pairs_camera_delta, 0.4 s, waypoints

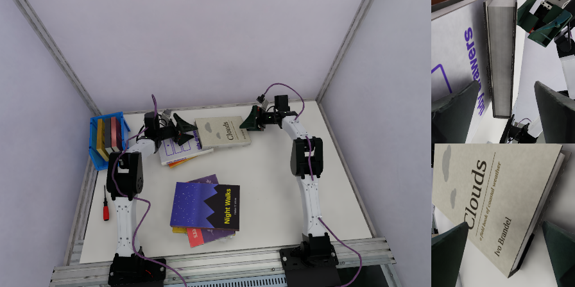R 142 -81 1148, -90 0 44, 44 9 89, 84. L -103 -53 1092, 82 -27 50, 28 -57 -77, 62. Camera 976, -2 -54 -84

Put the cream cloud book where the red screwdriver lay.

R: grip=+1 | L: position x=+23 y=-4 z=+7 rotation rx=-0.1 ry=+0.1 rz=+0.0 grip=+1
